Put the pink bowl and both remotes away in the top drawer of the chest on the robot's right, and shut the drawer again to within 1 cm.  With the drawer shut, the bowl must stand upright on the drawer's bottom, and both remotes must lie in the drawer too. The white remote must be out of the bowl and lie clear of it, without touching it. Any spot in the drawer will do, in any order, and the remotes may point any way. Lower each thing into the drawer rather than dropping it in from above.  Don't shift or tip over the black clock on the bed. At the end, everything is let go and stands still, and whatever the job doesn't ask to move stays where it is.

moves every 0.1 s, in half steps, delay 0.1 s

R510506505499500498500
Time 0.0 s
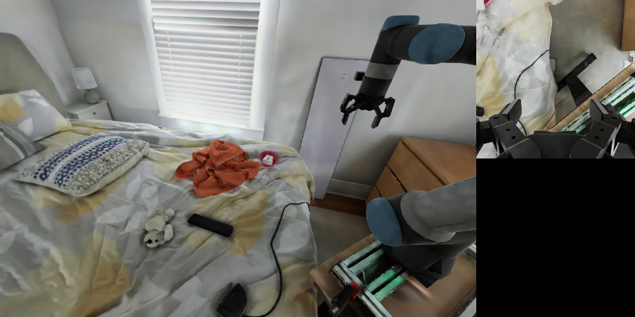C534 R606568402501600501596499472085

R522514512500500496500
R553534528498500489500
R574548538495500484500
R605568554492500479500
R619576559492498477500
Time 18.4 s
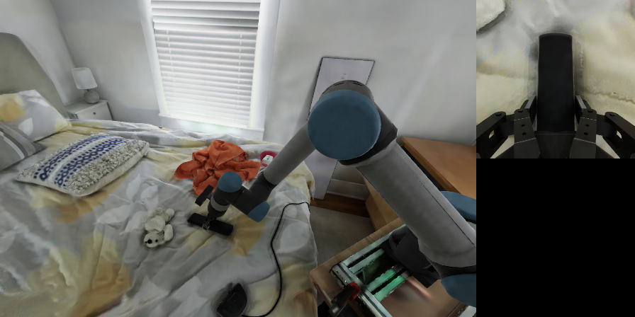C534 R473673379469594514541500591046

R527386516
R545384526501504502490
R584396546501512502490
R608414557501518502490
R630438569501520502490
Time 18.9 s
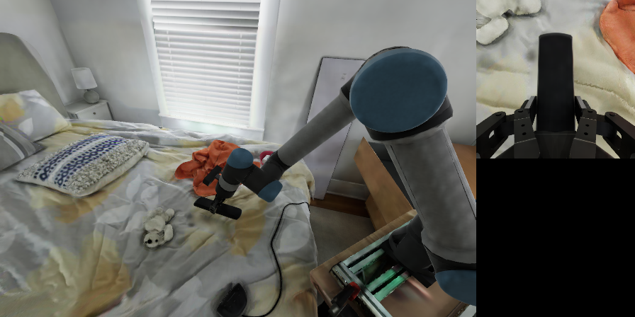C534 R486650386469594516546500589046

R633448571503518501490
R637456574503518501490
R635456573503518501490
R635458573501518502490
R633458571502516503490
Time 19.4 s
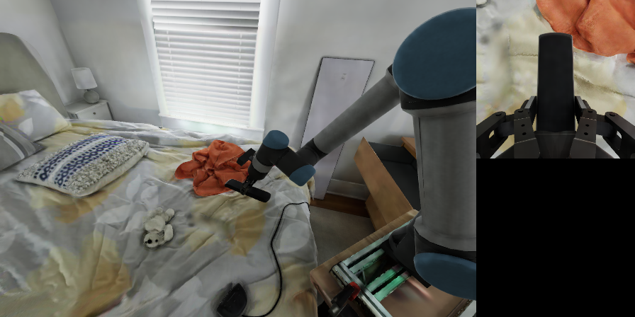C534 R518640402472594521558499581046

R619462564502514503490
R604468555503514501490
R570476539503510501490
R548484526501506502490
R520490513
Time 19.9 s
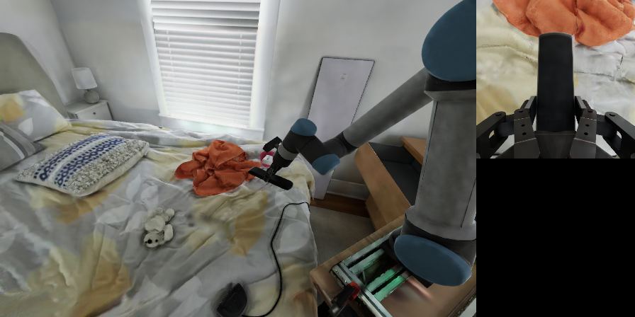C534 R538635412474593525566499576046

R509494506
R501496502
R501496502
R498496501
hold
hold
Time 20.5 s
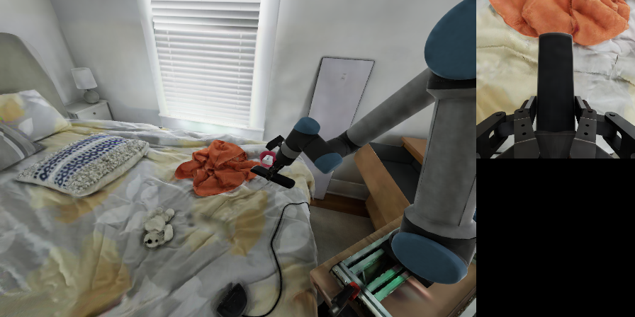C534 R540634413473593525566499575046

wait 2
R515498509500502500490
R531500516500504500490
R574500538502510499490
R604502552502514499490
R641502572502518499490
R653502576501520502490
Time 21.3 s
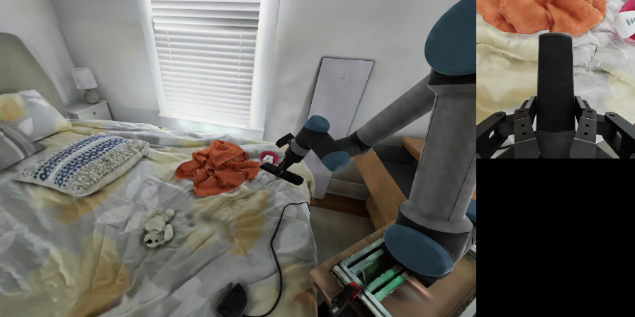C534 R557634422476593528572498570046

R662502582501522502490
R662502582501522502490
R662502582501520502490
R663502581501520502490
R662502579501520502490
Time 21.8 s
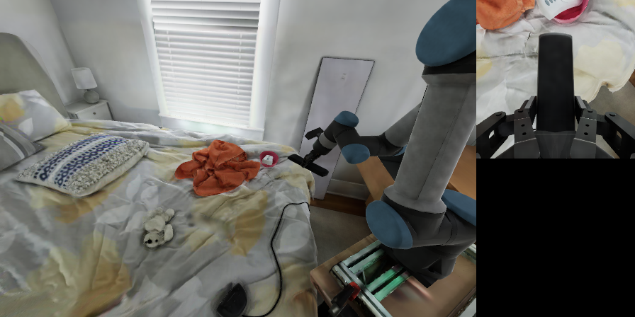C534 R595634441479592533582498557046

R662504579500522500490
R662504579500522500490
R662504582500522500490
R662504582501520502490
R660506580501520502490
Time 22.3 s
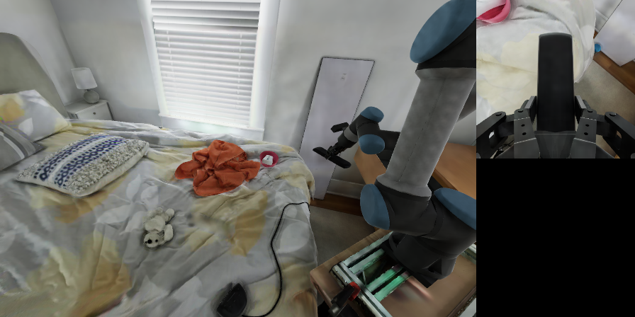C534 R632634460485592537591498542046

R662506579501520502490
R660506580500522500490
R662506582501522502490
R662508582501520502490
R663508581501520502490
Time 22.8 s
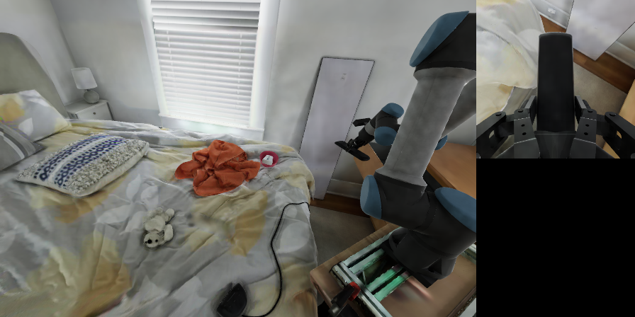C534 R665635477491591540596498527046

R662508579500520500490
R662508579499522503490
R662508579499522503490
R662508579499522503490
R660508580500522500490
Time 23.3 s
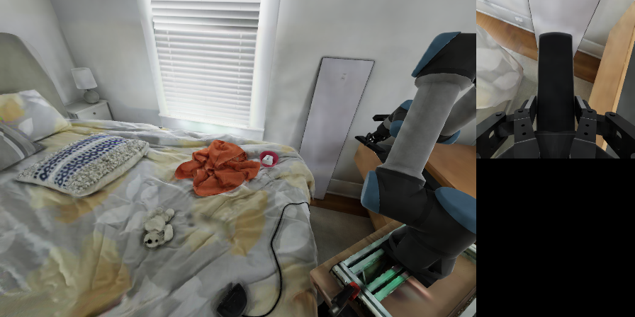C534 R706635498497591542600499509046

R662510579501522502490
R662510579501522502490
R664510578501520502490
R662510579500520500490
R661524577501522502490
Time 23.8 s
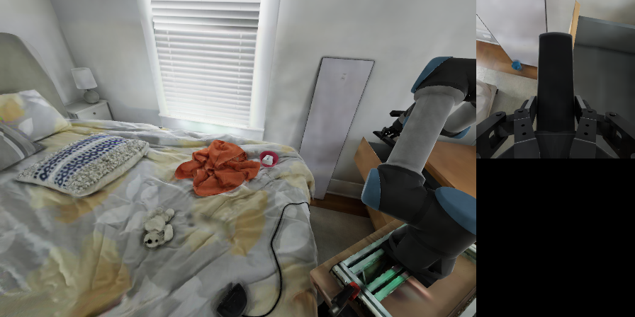C534 R740635515504590543600499494046

R658536577499524503490
R630586562499520503490
R599630548498512501490
R550672523
R523682509
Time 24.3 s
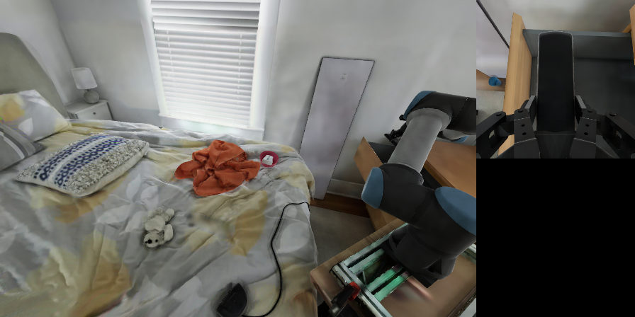C534 R770651530509590543598500481046

R501690497
R501690497
R501676497
R500664496
R500622496
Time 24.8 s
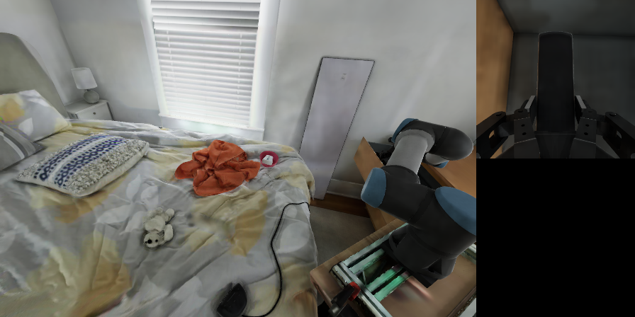C534 R771691530509590543598500480046

R500590496
R501552497
R501542497
R498526497
R498516497
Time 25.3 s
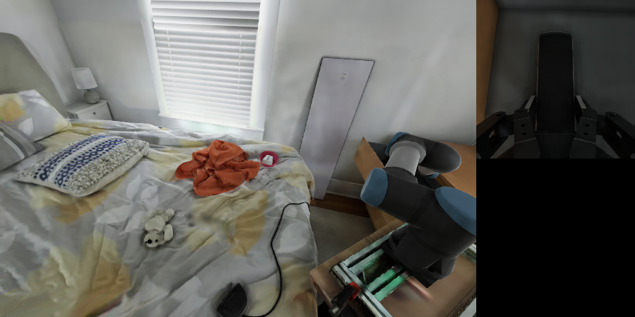C534 R771706530509590543598499480046

R498508497500500500518
R501508497500500500518
R501506497500500500518
R499506498498500501513
R498506497
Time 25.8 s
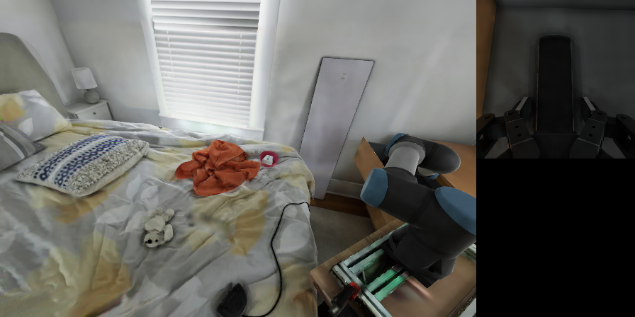C534 R771707530509590543598499480064

R499504498
R499504498
hold
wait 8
R498488494
R497476488
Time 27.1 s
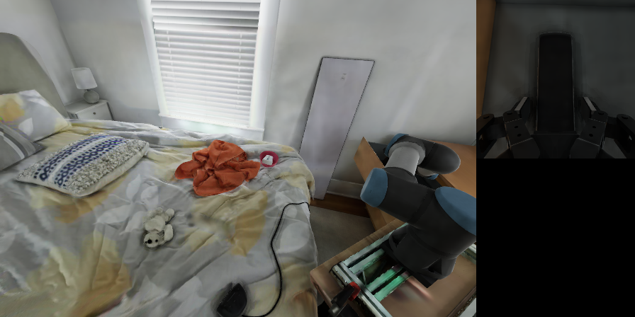C534 R771708530509590542598500480064

R496436479
R497404473
R499360479
R502340489
R503326498
